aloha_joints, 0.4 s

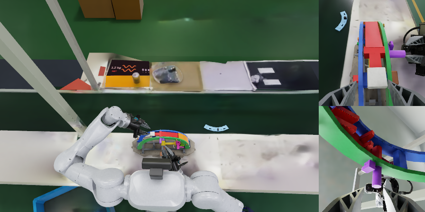R joints 74 53 -145 -101 128 11 66, 266 -25 221, 72 44 53, 3 75 -66, 21. L joints 45 -29 -47 -113 -34 37 -68, 345 75 280, -1 -73 -68, -100 0 2, 35. Camera -124 -32 1317, 53 4 -85, 3 -100 -2
[0.788, -0.500, -0.828, -1.964, -0.592, 0.640, -1.181, 0.43, 1.295, 0.924, -2.528, -1.764, 2.232, 0.199, 1.144, 0.25]

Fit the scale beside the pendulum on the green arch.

[0.788, -0.500, -0.828, -1.964, -0.592, 0.640, -1.181, 0.42, 1.214, 0.860, -2.508, -1.804, 2.205, 0.087, 1.166, 0.28]
